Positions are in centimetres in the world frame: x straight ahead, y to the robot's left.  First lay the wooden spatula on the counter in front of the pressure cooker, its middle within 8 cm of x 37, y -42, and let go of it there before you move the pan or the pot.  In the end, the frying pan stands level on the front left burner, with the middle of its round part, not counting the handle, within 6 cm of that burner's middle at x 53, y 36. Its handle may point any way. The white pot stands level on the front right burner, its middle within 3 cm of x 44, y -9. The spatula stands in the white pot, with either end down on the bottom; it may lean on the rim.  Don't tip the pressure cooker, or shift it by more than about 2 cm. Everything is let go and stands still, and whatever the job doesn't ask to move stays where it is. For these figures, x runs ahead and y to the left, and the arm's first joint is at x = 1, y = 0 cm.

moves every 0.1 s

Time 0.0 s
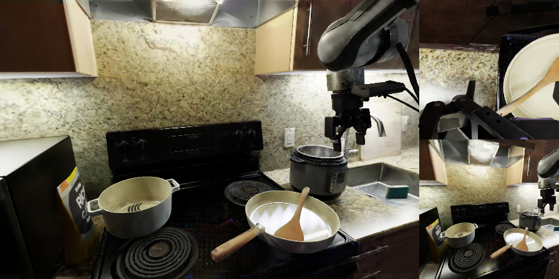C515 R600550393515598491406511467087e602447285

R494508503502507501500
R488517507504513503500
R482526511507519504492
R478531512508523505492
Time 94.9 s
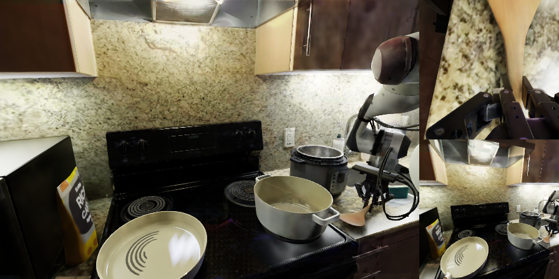C515 R658627435479597489449499586016e620486366

R498411492501499497490
R494428486
R493427482
R494428479497501498490
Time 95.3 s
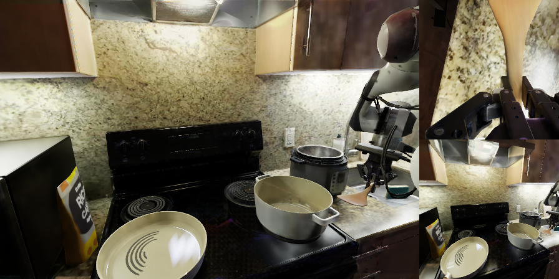C515 R659607437481598493448496585016e616475359

R496422480497501496490
R490416480498502495490
R483413479499502494490
R483435479498502496490
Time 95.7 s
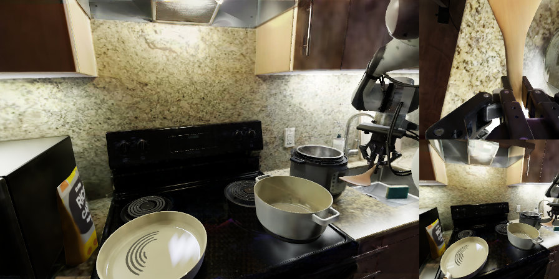C515 R658585438485599495448497585016e611465350

R469444475499503494490
R458451472500503492490
R450464470501504490490
R446472471503504489490
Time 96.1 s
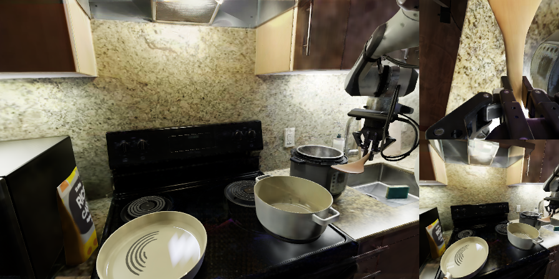C515 R647572435491600496450499586016e605457340

R447480471504504489490
R462488474503503492490
R463492475503503492490
R463495476504504492490
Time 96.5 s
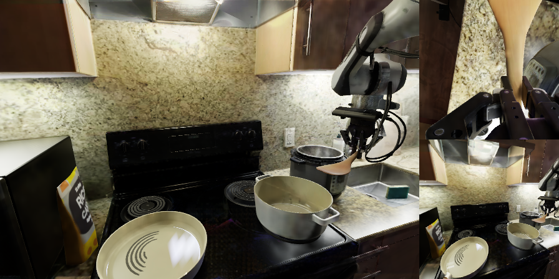C515 R634570432498600499451500587016e600451330

R458497477504504491490
R464496480504503492490
R463495480504503492490
R462495480504503491490
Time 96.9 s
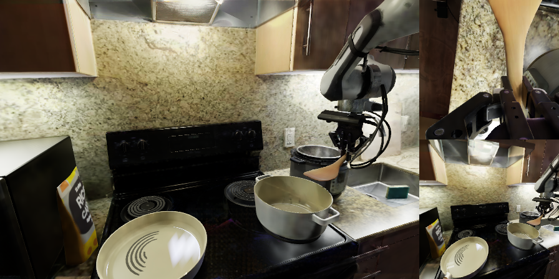C515 R622570429505600502453500589016e597449324

R458495479505503491490
R466495481504503492490
R465497481505503492490
R465499481505503492490
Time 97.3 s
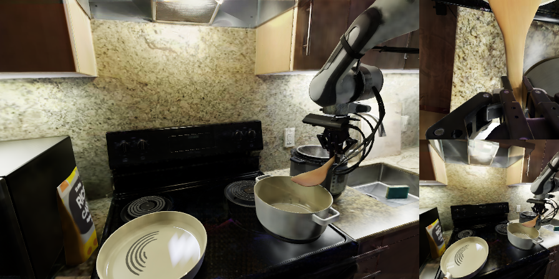C515 R610571426512599505455501589016e595448319

R460501480505503491490
R469500483504502493490
R470506483504502493490
R473512483504502493490
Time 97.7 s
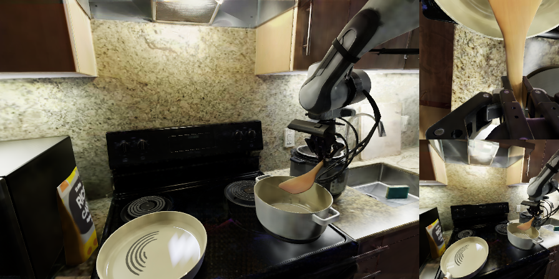C515 R599574423518598507457501590016e593447317

R472518483505502493490
R472526482504501493490
R474532484504501494490
R479534486503501495490
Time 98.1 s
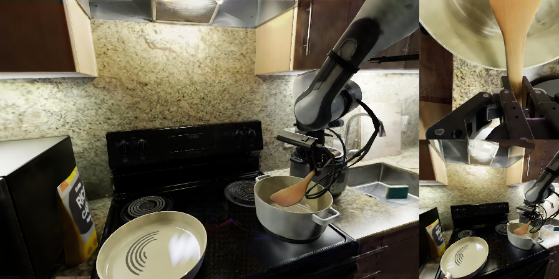C515 R590581419523597510457500590016e591447318

R483533489502501496490
R487529492502501497490
R490523494502501498490
R493517496
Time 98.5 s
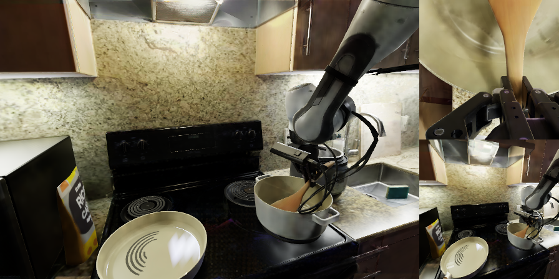C515 R586590416525596511458501591016e590449324

R495514496
R496511497
R497510497
R497510497
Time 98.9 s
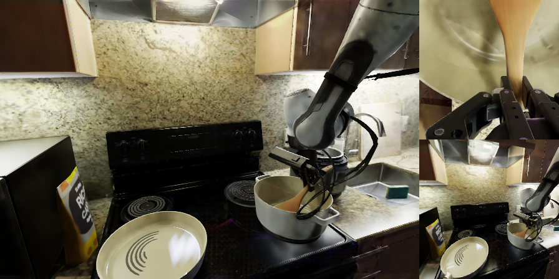C515 R585593416525596511459501591016e590450327

R497510497
R497510497
R498508498
R498505498
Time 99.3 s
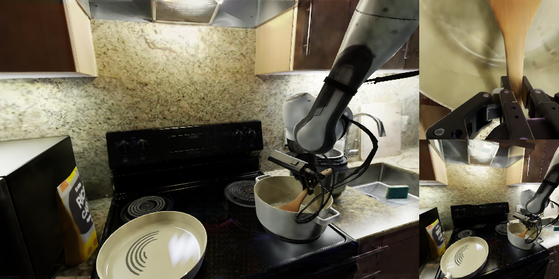C515 R585596416525596511459501591016e589451329

R499502499
hold
hold
hold
R499499499502499498534
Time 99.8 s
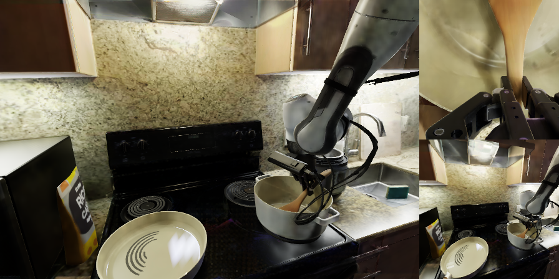C515 R585596416525596511458500591016e589451329

R499499499501499498534
R499499498501500499534
R500500498500500499525
R501500498500500499515
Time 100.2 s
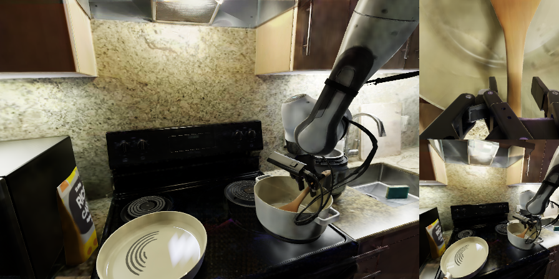C515 R584596416526596512458500591047e589451329

R501500498500500499505
R501500498
R501500498
R501500498
R501500498
R501500498
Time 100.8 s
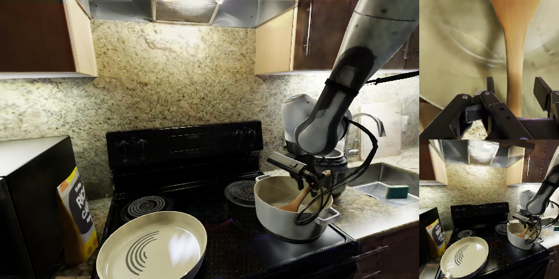C515 R584596416526596512458500591050e589451329

R501500498
R501500498
R498491497499500501500
R496481496498500503500
R491464493497500506500
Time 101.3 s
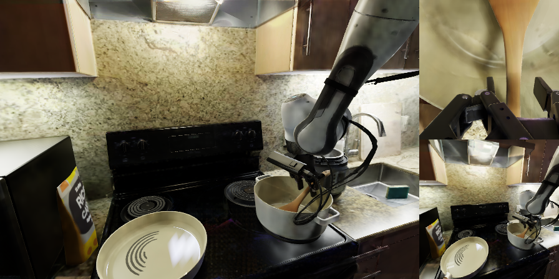C515 R584595416525596512459500591050e589450328

R487447491496499508500
R487433489495499509511
R488425488495498510511
R492423489495497510525
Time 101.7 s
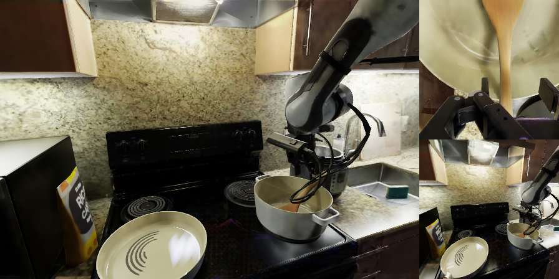C515 R580580415517598508460499592061e590447316

R495425491495497511516
R498437493495497510522
R498448495495498509512
R497467496496498507508
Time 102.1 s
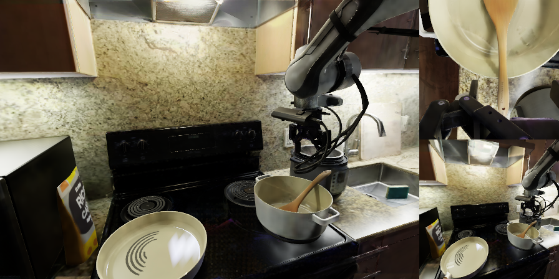C515 R581562414510599505460499592083e592445304

R496482497497497505500
R495492497497497504500
R495496496497497503500
R495496497497498503500
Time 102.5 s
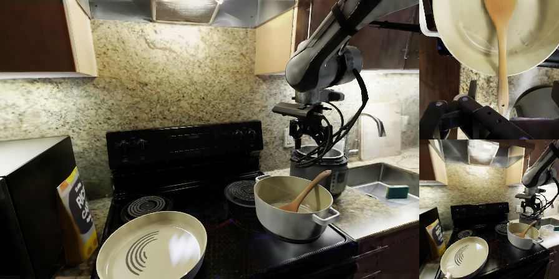C515 R581560414509599505460499592085e592445302

R495495497497498503500
R496495498498498503500
R496495498498498503500
R496495498498498503500
R496495498498498503500
R496495498498498503500
R496495498498498503500
R497495499498498503500
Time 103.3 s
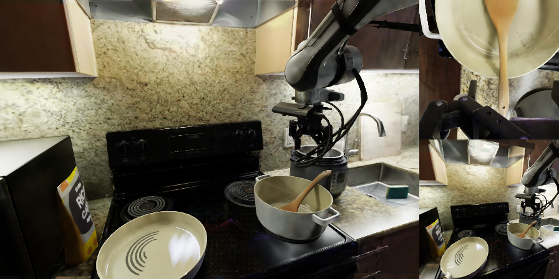C515 R580560413508600504459500591085e592445302

R498495500
R499496500
R499498500
hold
